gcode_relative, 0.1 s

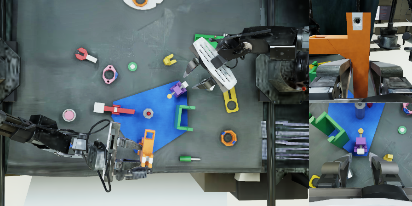R -35 -146 104, -31 40 -87, 79 61 0, 36. L -239 -9 157, -15 -99 -5, -99 15 -1, 24. Camera -122 0 852, 3 -6 -100, 0 -100 6

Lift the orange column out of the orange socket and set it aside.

T1 G91 G1 X0.0 Y0.0 Z0.0 A0.0 B0.0 C0.0 S36.6
T2 G91 G1 X10.2 Y-9.0 Z5.2 A2.1 B-0.9 C-0.5 S0.0
